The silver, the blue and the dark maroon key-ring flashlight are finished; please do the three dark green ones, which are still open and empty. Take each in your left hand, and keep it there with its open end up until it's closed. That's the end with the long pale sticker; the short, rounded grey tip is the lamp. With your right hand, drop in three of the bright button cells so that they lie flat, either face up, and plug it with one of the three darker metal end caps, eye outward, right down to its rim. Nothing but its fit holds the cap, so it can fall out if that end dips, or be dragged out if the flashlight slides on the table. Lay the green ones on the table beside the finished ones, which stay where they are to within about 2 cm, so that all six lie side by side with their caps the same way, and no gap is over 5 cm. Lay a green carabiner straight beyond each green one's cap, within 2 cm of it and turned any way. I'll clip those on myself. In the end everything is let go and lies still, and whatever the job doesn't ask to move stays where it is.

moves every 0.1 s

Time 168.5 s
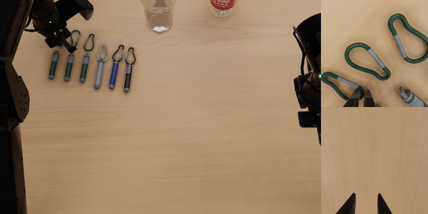C569 R557693318500600500501500400019 L426716371500600499562500421004

hold
hold
hold
L500499500500500500514
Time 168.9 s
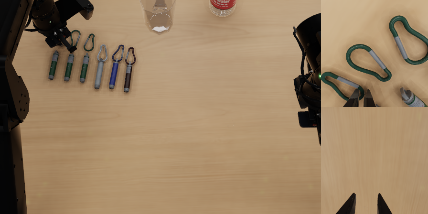C569 R557693318500600500501500400019 L427716372500600500562500421005

L500499500500500500514
L500499499499500500509
L499499497
L499499497
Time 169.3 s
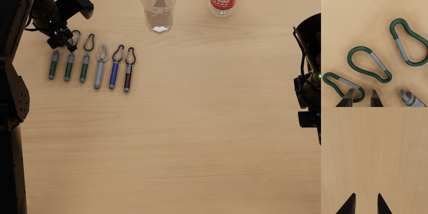C569 R557693318500600500501500400019 L427716372501600500562500421016

hold
L499498500
L499497500
L499486500
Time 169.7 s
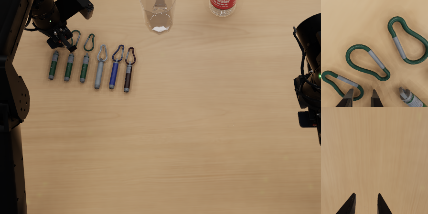C569 R557693318500600500501500400019 L427715372501600500562499421016

L499474499
L499471492
L498474484
L496468467
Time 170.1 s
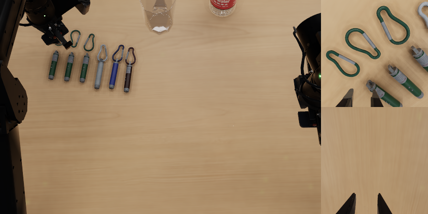C569 R557693318500600500501500400019 L427706367501600498562498421016

L494459453
L493465445
L493477443503500500500
L493491441
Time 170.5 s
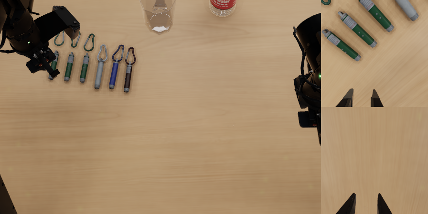C569 R557693318500600500501500400019 L425695344500600498561498421016

L492497442
L493499445
L493499447
L495500462
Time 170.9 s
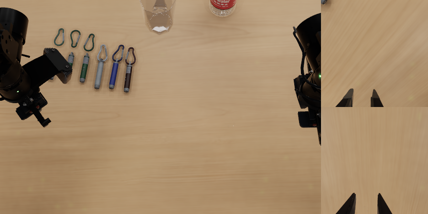C569 R557693318500600500501500400019 L424694321500600499561499421016

L496500476
L498500491
L499499498
hold
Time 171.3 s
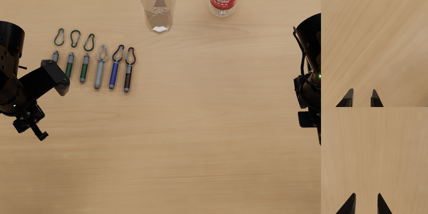C569 R557693318500600500501500400019 L423694317501600500561499421016

hold
hold
hold
hold
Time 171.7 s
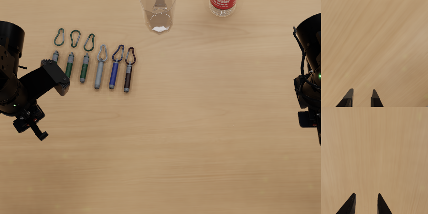C569 R557693318500600500501500400019 L423694317501600500561500421016

hold
hold
hold
hold
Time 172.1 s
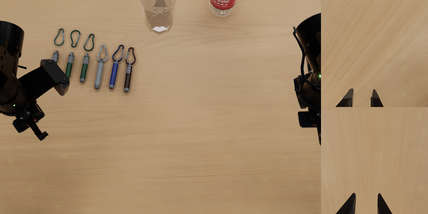C569 R557693318500600500501500400019 L423694317501600500561500421016

hold
hold
hold
hold
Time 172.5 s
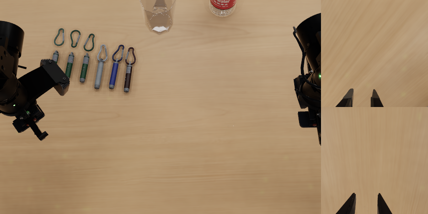C569 R557693318500600500501500400019 L423694317501600500561500421016

done
